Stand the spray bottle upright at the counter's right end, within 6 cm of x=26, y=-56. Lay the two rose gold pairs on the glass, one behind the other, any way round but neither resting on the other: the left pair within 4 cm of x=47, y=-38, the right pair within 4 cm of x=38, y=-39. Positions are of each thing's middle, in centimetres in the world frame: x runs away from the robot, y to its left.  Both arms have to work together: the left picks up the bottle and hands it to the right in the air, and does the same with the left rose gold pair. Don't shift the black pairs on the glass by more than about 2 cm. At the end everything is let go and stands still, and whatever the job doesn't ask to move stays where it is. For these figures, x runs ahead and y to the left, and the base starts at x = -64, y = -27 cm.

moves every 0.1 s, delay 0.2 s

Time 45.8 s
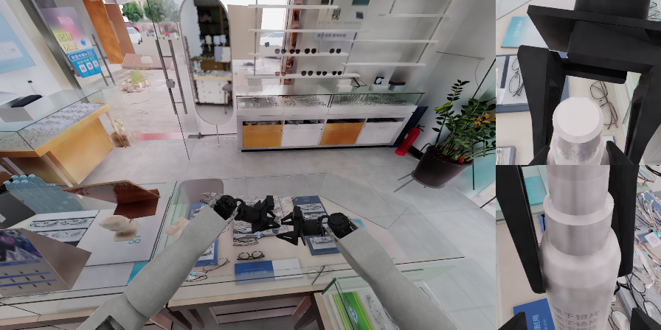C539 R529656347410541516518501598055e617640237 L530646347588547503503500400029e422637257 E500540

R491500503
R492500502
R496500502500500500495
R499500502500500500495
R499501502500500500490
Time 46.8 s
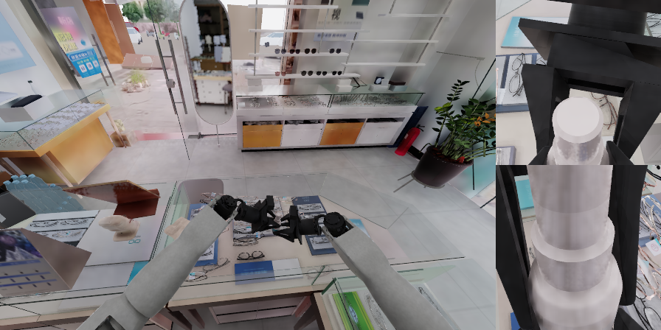C539 R526656348410541517518500598035e615641238 L530646347588547503503500400029e422637257 E500540

R500499501500500500490
R500499501500500500495
R500500501500500500495
R500500500500500500495
R500500500500500500505
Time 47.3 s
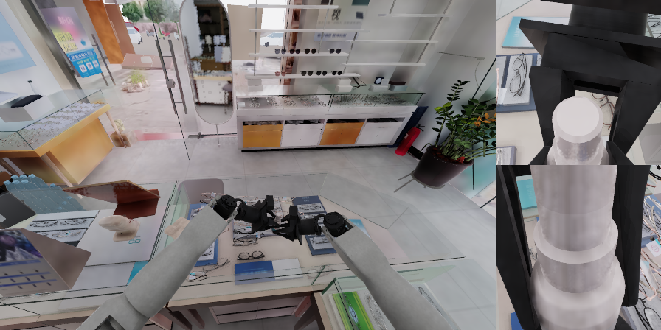C539 R526656348410541516518500598029e615641239 L530646348588547503503500400029e422637257 E500540

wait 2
L500501500500500500528
L500500500500500500528
L499501500500500500517
hold
L492499500
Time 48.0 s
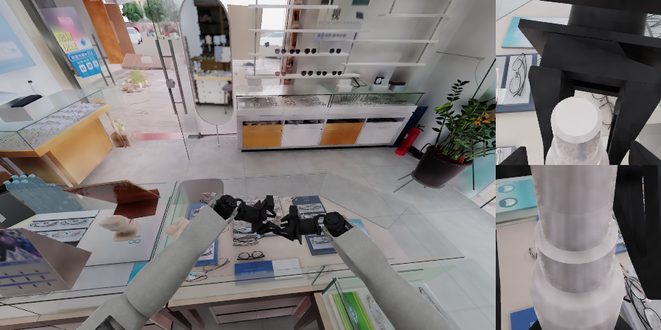C539 R526656348410541516518500598029e615641239 L530646347588547503503500400054e421636257 E500540

L484496500
R504500500 L473492500
R508500500 L463490501
R509501499 L463493500
R518501500 L464492500
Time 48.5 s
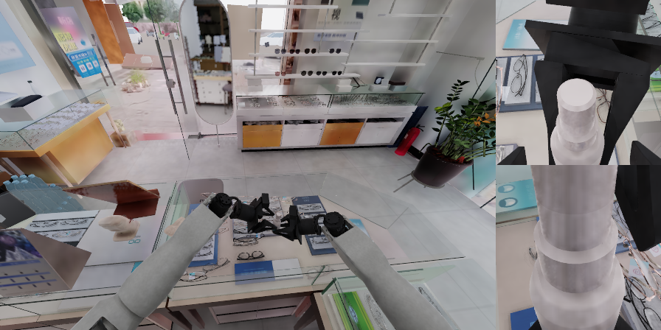C539 R526656348410541517518500598029e615641239 L524643347589546502502500400055e418635256 E500540

R525502499 L465489498
R530502499 L464489499
R534502499 L464489500
R537502498 L465489499
R539503498 L466489498
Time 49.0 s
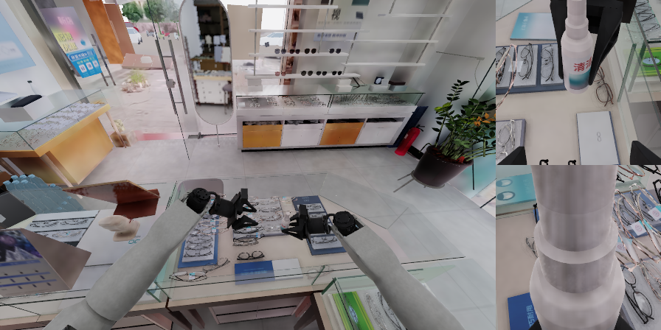C539 R536656349410541517518499598029e620639237 L507637347589546502503500400055e407630253 E500540

R539503498 L474493498
R539503498 L482496499
R538502498 L487496498
R524502498 L492498498
R524502498 L497500499
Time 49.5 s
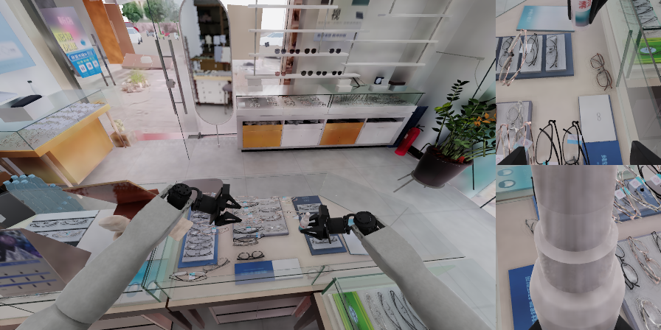C539 R555656349410541517518500598029e628635235 L494632347588547503503501400055e399626250 E500540

R530501498 L498500500
R537501498
R528502500
R525502499
R528503498
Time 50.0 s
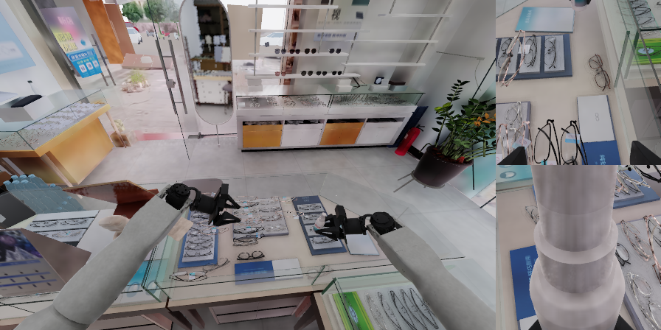C539 R569656350410541517519500598029e633631233 L493632347588547503503500400055e399626250 E500540

R536505498
R539513500
R531517499
R521517499
R510517498
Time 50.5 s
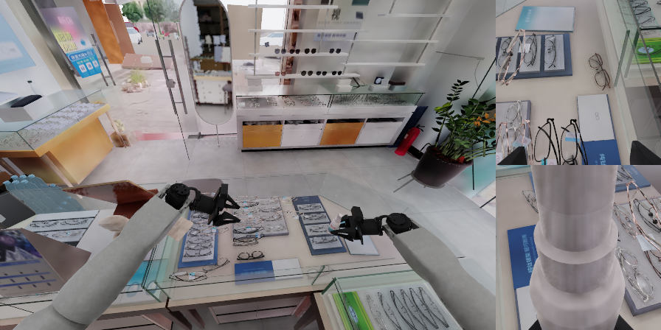C539 R585659350411541517519499598029e637628233 L493632347588547503503500400055e398626250 E500540

R504516499
R501514500
R501512500
R502509500
R502507500
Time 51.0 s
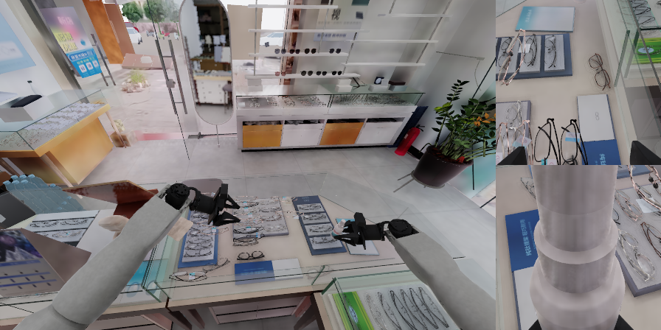C539 R589668350410541517519500598029e637629233 L493632347588547503503500400055e398626250 E500540

R501507500
R500507500
R500507500
R499506500
R500504500
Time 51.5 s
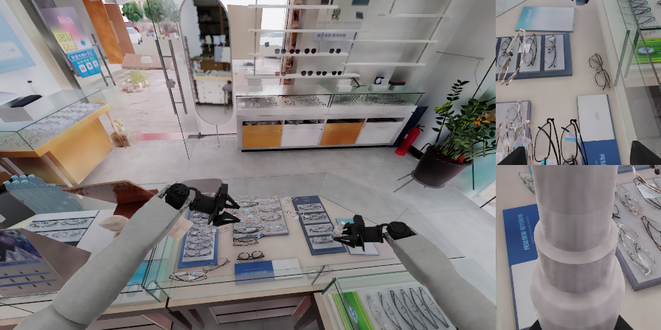C539 R590671350410541517519500598029e635629234 L493632347588547503503500400055e398626250 E500540

R500504499
R500504498
R500503498
R500503498
R500503498
R500503498
R500503498
R500502499
R500502499
R500502499
R500502499
R500502499
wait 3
R500501499500500500527
R500501499500500500527
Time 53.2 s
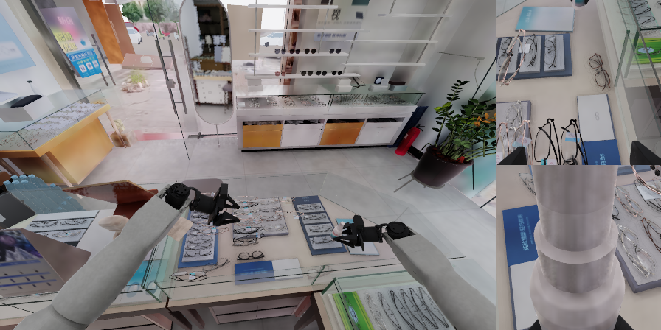C539 R589671350410540517518499598029e635630234 L493632347588547503503500400055e398625250 E500540

R499497501500500501517
R500492504
R500493504
R500495503
R500497502
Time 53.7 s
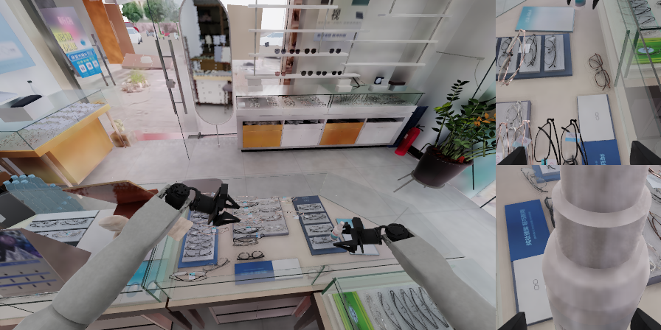C539 R589674349410541516518500598055e635630234 L493632347588547503503500400055e398625250 E500540

R504497501
R507498499
R517497497
R525495495
R533493493
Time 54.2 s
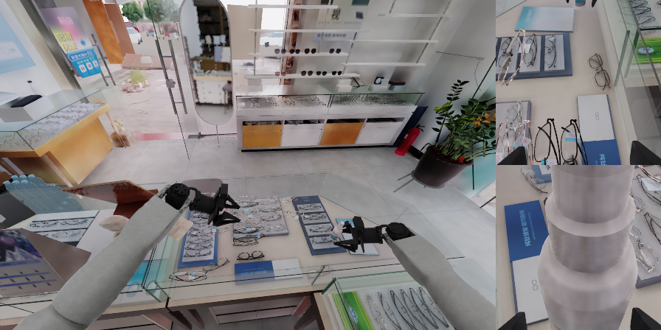C539 R590672349410541516518500598055e635629234 L493632347588547503503500400055e398625250 E500540

R536491492
R530493493
R529486493
R530478493
R525474493
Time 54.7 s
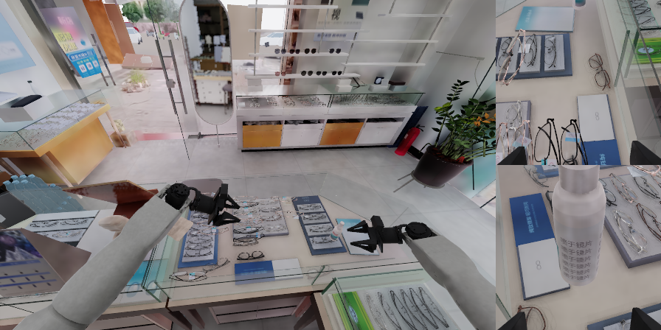C539 R605668347410541517518500598055e641625232 L493632347588547503503500400055e398625250 E500540

R518471496e522478493
R507479497e518481495
R505487497
R502495498
R499501498
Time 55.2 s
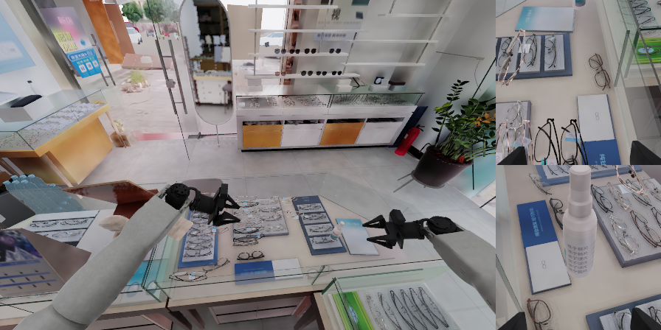C539 R615655345410541517518499598055e649617230 L493632347588547503503500400055e398625250 E500540

R499502499
hold
hold
hold
hold
